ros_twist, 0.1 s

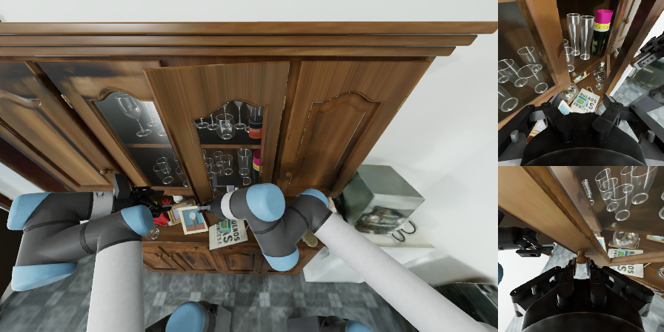R 277 249 526, 31 68 -66, 49 -71 -50, 20. L 307 426 509, 58 -53 -62, -68 -73 0, 85. Camera 17 81 960, 75 6 -66, 8 -100 0

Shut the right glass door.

right_twist: {linear: {x: 0.144, y: 0.085, z: -0.002}, angular: {x: -0.01, y: 0.01, z: -0.55}}
right_gripper: {position: 0.000}
left_twist: {linear: {x: -0.001, y: 0.008, z: -0.172}, angular: {x: 0.04, y: 0.06, z: -0.09}}
left_gripper: {position: 0.085}
